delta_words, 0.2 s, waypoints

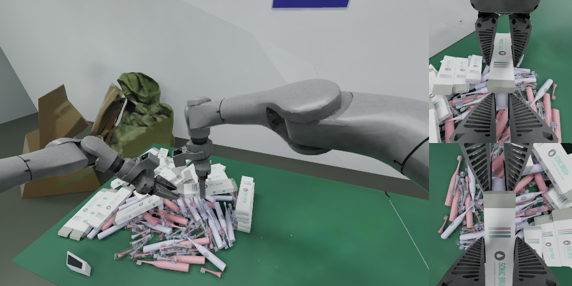R -53 547 503, -1 100 1, -19 -1 98, 63. L -156 549 481, 66 73 15, 23 0 -97, 26. Base. Camera 733, 0 54 84, 100 0 0

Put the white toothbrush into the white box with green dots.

R near 1 tipnear 1 close 4 L right 18 up 1 away 3 tipaway 0 open 7 B500500500
